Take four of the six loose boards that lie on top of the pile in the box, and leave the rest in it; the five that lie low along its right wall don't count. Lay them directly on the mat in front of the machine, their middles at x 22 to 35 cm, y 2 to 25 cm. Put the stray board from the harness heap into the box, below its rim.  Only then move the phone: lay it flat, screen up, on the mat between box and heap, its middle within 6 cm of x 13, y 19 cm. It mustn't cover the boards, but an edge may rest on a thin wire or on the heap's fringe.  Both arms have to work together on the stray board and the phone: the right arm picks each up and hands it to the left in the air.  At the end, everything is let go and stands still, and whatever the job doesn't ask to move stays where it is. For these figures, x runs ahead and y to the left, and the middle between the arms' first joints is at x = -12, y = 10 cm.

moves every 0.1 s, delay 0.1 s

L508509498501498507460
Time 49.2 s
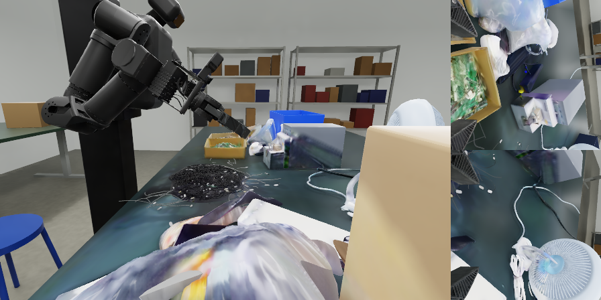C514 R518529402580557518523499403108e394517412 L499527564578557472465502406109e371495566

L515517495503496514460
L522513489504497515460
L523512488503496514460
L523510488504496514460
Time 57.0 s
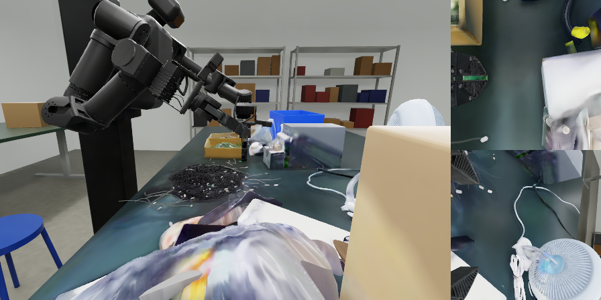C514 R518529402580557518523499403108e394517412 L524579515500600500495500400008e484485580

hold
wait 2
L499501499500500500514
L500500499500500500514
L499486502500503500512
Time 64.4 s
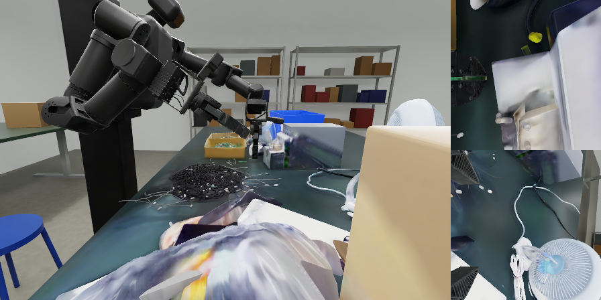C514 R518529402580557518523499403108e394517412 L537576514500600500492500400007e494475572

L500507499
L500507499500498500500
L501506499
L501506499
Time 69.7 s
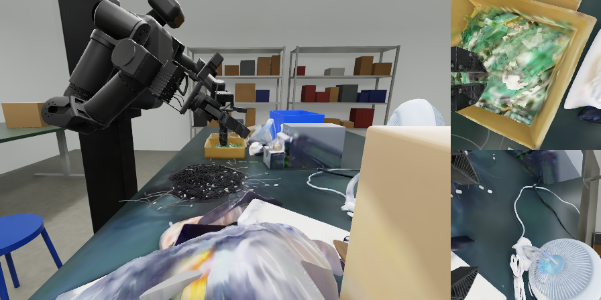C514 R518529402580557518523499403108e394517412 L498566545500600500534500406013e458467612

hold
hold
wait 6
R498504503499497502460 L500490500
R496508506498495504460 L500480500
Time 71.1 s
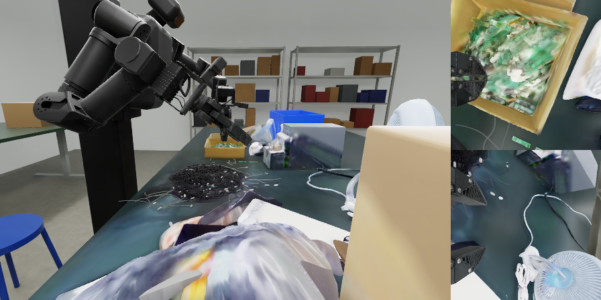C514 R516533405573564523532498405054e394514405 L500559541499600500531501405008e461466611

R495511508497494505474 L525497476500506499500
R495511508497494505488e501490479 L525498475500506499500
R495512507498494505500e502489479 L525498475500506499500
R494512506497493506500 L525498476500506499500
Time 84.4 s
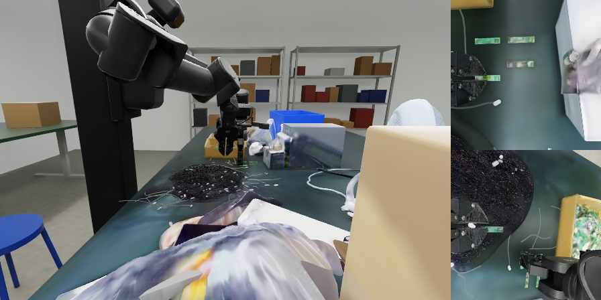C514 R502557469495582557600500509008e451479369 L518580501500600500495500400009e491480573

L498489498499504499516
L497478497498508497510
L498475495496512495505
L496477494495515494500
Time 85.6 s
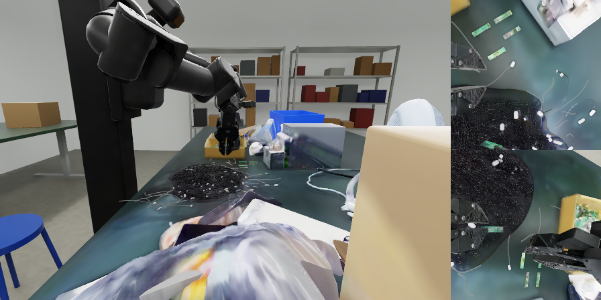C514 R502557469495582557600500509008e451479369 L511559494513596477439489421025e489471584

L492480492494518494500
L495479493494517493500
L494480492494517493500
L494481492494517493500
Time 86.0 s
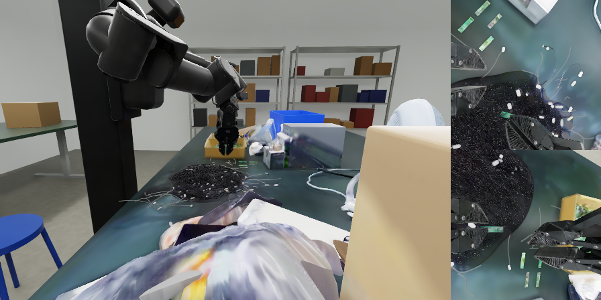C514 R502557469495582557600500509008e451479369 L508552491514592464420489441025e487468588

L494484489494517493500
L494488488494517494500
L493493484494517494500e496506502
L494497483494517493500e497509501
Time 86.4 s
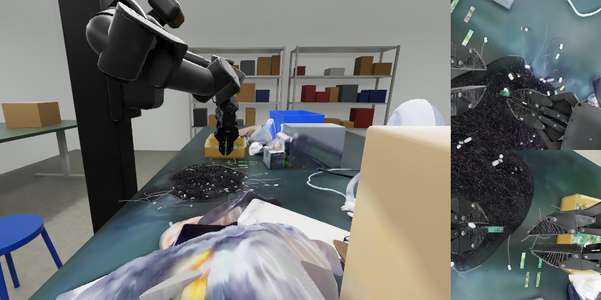C514 R502557469495582557600500509008e451479369 L505547486511588453407493464025e486466590

L491502481494515495500
L492504483495512497500
L493504487497509498500
L495505490498505498500
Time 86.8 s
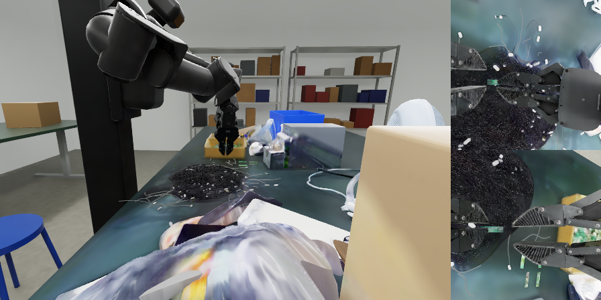C514 R502557469495582557600500509008e451479369 L503548479507584445401498484025e486469589

L497505491498503499500
L497505493
L499504495499502500500
L499504495
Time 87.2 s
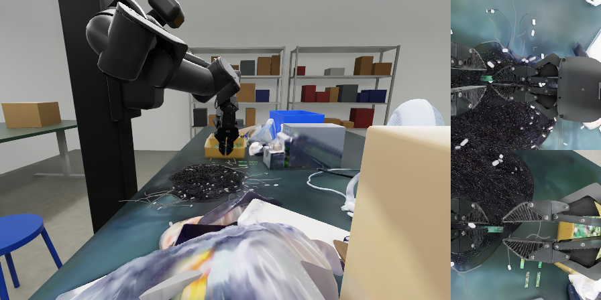C514 R502557469495582557600500509008e451479369 L502550477506582444401499488025e486470588

L499504495500501500500
L499503495499501499500
L500503495499502499500
L499503497
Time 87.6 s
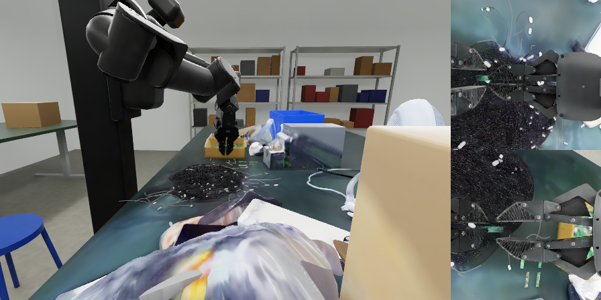C514 R502557469495582557600500509008e451479369 L502552475506582443400500490025e487471587

L500500498
hold
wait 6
L501502498
L501503497
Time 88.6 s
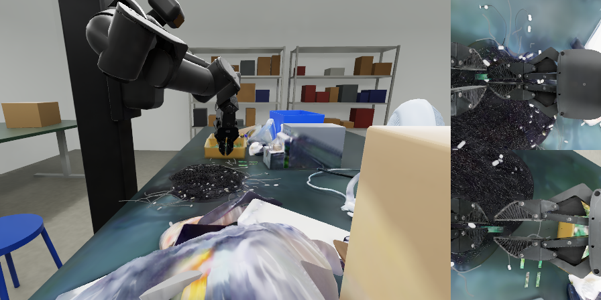C514 R502557469495582557600500509008e451479369 L502552474505582443400500491025e487472586

L501505497
L501505499
L501503500500500500481
L500501500500500500481
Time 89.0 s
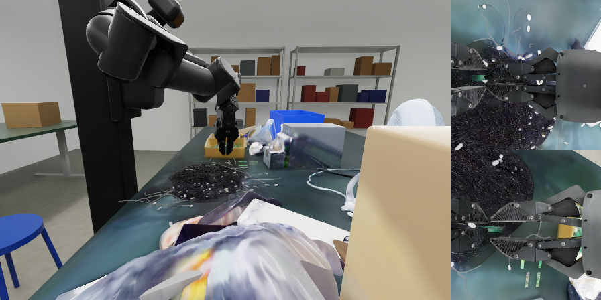C514 R502557469495582557600500509008e451479369 L502553473505582443400500491023e488472585

L500501500500499500486
hold
hold
hold
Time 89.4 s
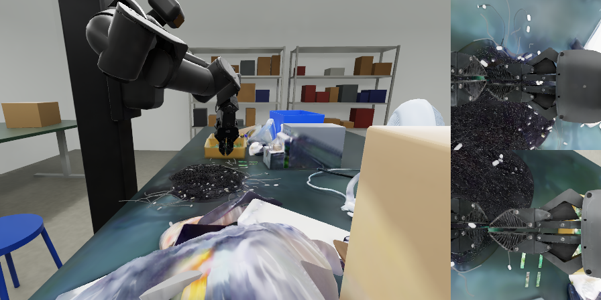C514 R502557468495582557600500509008e451479369 L502553473506582442400500491008e488472585

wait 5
R499499500500500500540
R500499500500500500540
R500498486500502500540 L501500510
R499497472500505501540 L502500521499500500500
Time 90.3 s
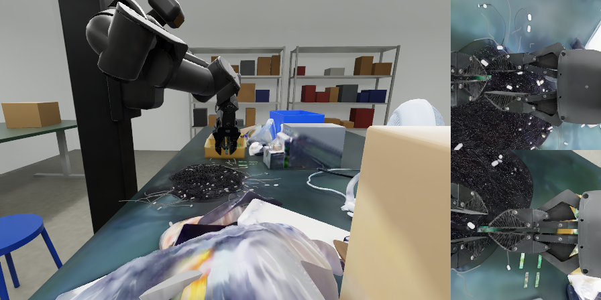C514 R502557468495582557600500509041e450478369 L502554474505582443400500491008e487472586

R497499464499510501540 L503501526498500500500
R495500465499512500540 L503500525497500499500
R492502465499513501536 L502500525
R491503465499514501523 L501500525498500500500
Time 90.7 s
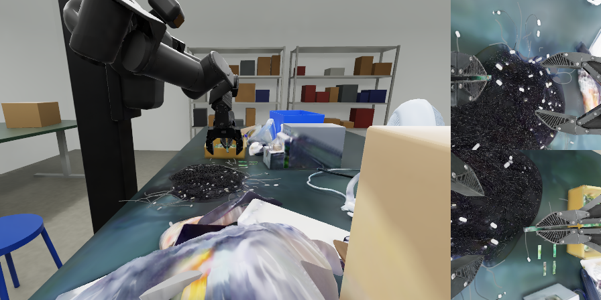C514 R501556455503582557600500494090e442470363 L503554484506580440400500491008e480470595

R491503465499514501512 L503499524e477498522
R490504465499514502500 L503500525498500500500e475499521
R491504464498515502500 L502500524497500500500
R490504464498515501500 L502501525497500500500
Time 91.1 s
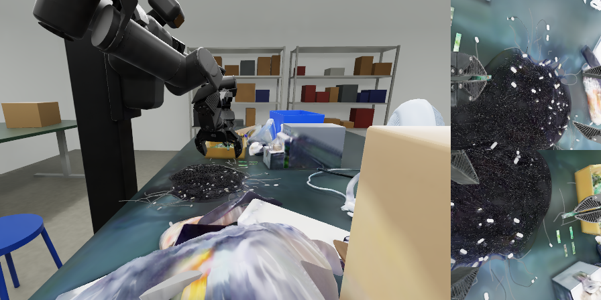C514 R499557441515583555596501473109e432460359 L504554494506578438400500491008e471469603

R489504465499514501500 L501501526
R488505465499514502500 L502502526498499500500
R490505464499515502500 L502501525
R490504464499515502500 L502502526498500500500
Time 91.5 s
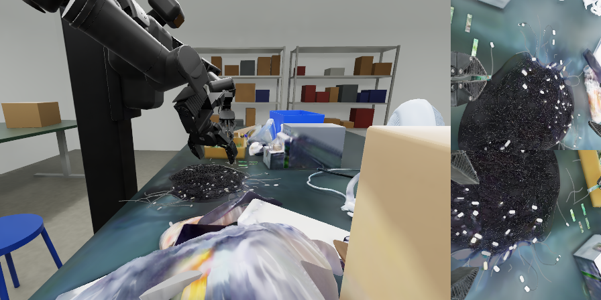C514 R497557428525583550588501453109e425449357 L504555504506576436400500491008e462466610

R490504463499515502500 L503501525
R490504464499515501500 L503502527498499500500
R489505464498514501500 L502501526
R489505464499514502500e496480503 L502502527498500500500
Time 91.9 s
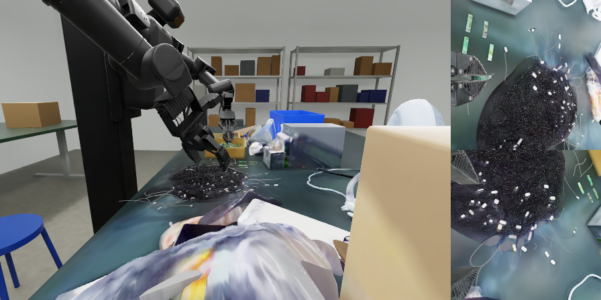C514 R494558413535584542576501435109e420441358 L505555514506574433400500491008e455464614

R490504464499515502500e498481503 L502501526497500500500
R489505463498515502500 L502502527
R489505465499515502500 L502502527498499500500
R489505464499515502500 L503501526
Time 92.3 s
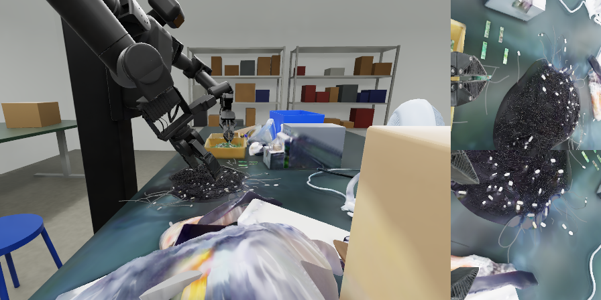C514 R491559399542585533560501420109e418434359 L506555524506572431400500491008e449462616

R490504463499514501500 L502503527499500500500
R490503464499515501500 L502502526498500500500
R490504464499515502500 L502503526
R490504465499514501500 L502505526499500500500
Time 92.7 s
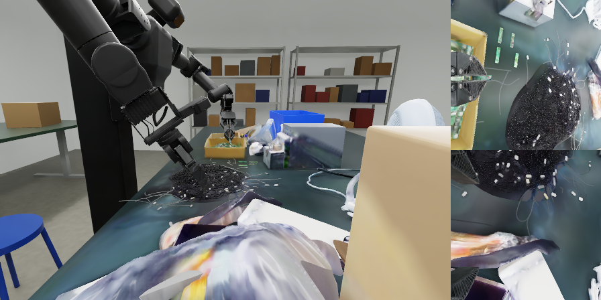C514 R488560385547585523542502409109e416431360 L507556535506570429400500491008e445461618

R491503464499515501500 L501506524
R490503464499515501500 L501509525499500500500
R493502467499513501500 L500510522
R493502472499511501500 L499511518
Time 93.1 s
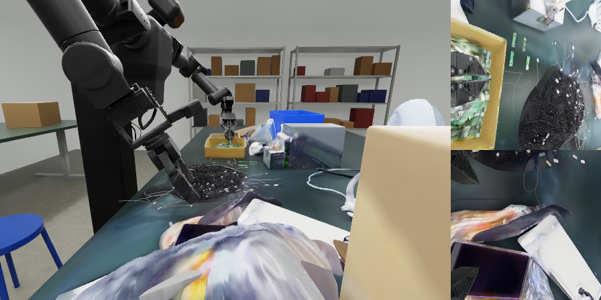C514 R485562371550586512522501402109e415429360 L508559544507568427400500491008e443461618

R495501478499509500500 L498509512
R496501488499505500500 L499505506
R496501490499504501500 L499504505
R497500488500505501500 L499504505
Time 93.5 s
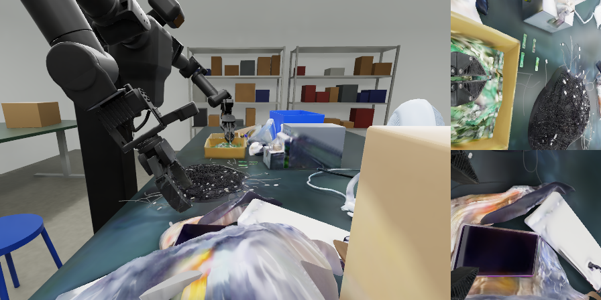C514 R484562364550586506511500401109e414429360 L507562549507568427400500491008e444462618

R497500487500505500500 L499505506
R497501490500504500500 L499504505
R497501493500503500500 L499503504
R498500494499502500500 L499503503
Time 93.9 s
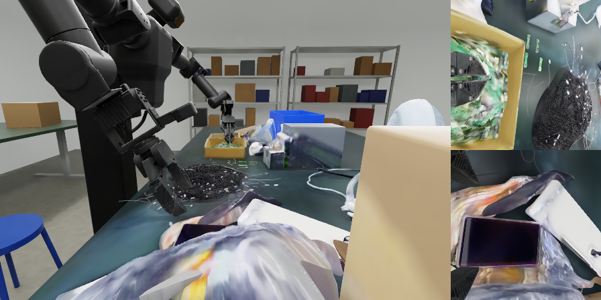C514 R483562360550586503505501400109e414429360 L507563551507568427400500491008e444462617

R498501494499502501500 L499502502
R498501494500503501500 L499502502
R498500493 L499502502
R498500495 L499502501
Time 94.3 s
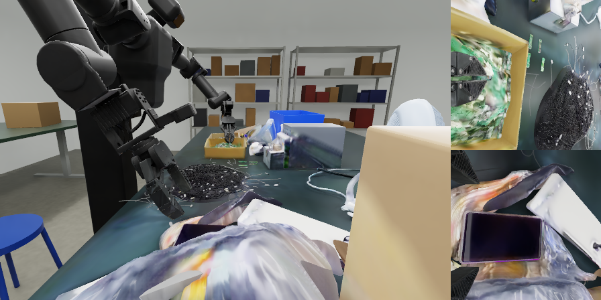C514 R483562358550587501502500400109e413429360 L507564552507568427400500491008e444463617

R499500497
Le496503500
Le496503500
hold
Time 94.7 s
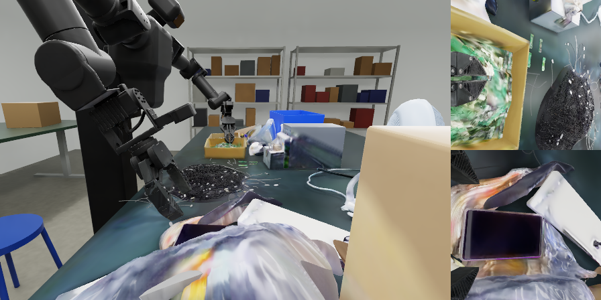C514 R482562357550587501501500400109e413429360 L507565552506568427400500491008e444463617

hold
hold
hold
hold
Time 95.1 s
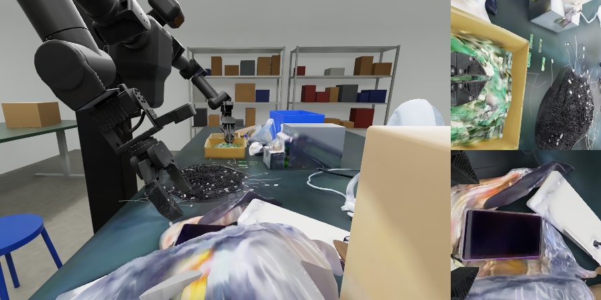C514 R482562357550587501501500400109e413429360 L507565552506568427400500491008e444463617

hold
hold
hold
R501505498500502500500 L500500500500500500523
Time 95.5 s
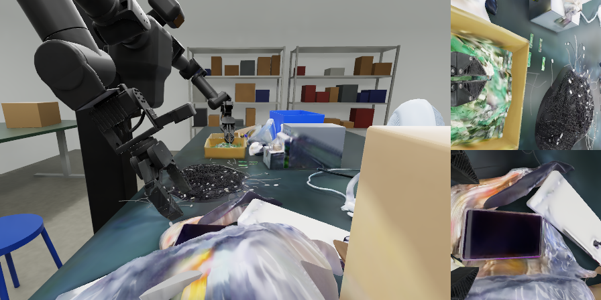C514 R482562357550587501501500400109e413429360 L507565552506568427400500491008e444464617

R503510495 L500499500500500500523
R503514497500502500500 L500494501500500500518
R503514497 L500488502500500500507
R503514499 L502484501504500499500
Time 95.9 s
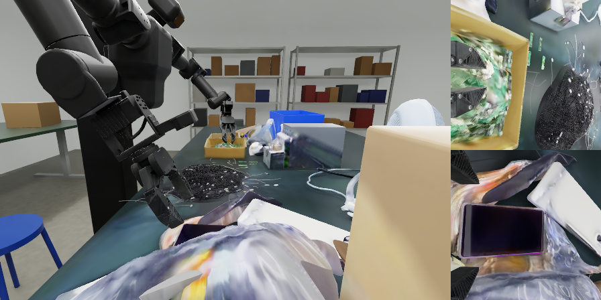C514 R483566355550587499499500400109e415432359 L506564553506569427400499491029e443463618

R503514498500501499500 L503482499507501499500
R501513499 L503480495508502499500
R499512500 L503482495509502500500
R500510500 L503484495508502500500
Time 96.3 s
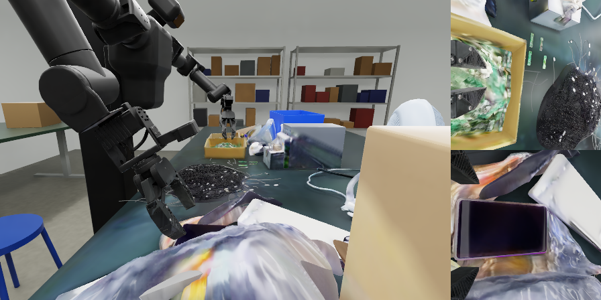C514 R484571354550586498497500400109e416437358 L506558553504576435400499493030e439458619

R500508500 L503487496506502499500
R500506501 L502490497505501499500
R500505501 L501492497504501500500
R500505501 L502492497504501500500
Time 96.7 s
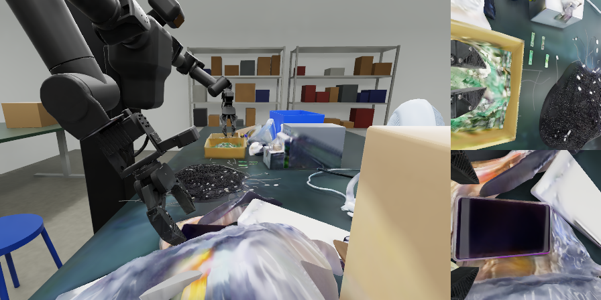C514 R484574354550586498497500400109e417440358 L506554552503582443400499494030e438456619

R499505501 L502493498504501499500
R499505501 L502493497504501499500
R499505501 L501493498504501500500
R499503501 L502495498
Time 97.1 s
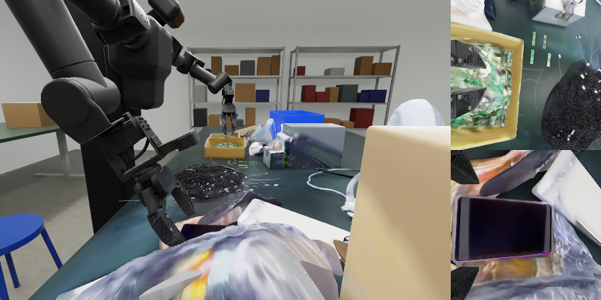C514 R484575354550586499497500400109e418441358 L506552552502585448400499495030e438455619

R499502501 L502497498
hold
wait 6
R500503500
R500505500
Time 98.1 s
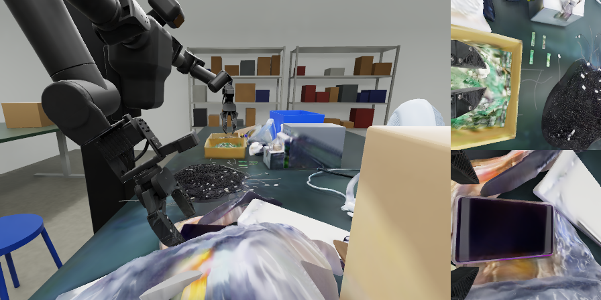C514 R484576354550586499498500400109e418442358 L507551551502586449400500496030e438455619

R500506500
R500506499
R499504499500501501472
R499502499500501501472
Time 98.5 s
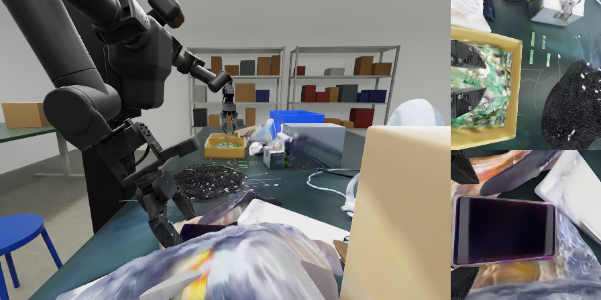C514 R484578354550586499497500400107e418444357 L507551551502586449400500496030e438455619

R500500500500501500476
R501500498500500500487
R501500499500500500487
R501499499500500500487
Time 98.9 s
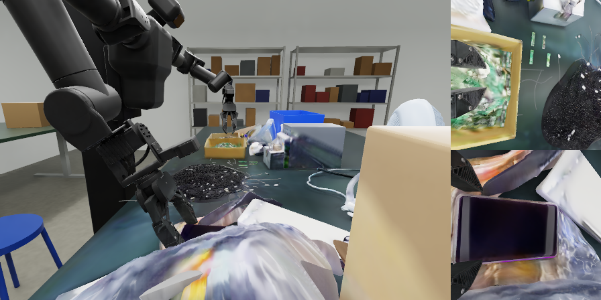C514 R484579354550587499497500400094e418444357 L507551551502586449400500496030e438455619

hold
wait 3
R500486501 L498500493501500500540
R500472503 L496501486502501500540
R503467508 L496500480501501499540
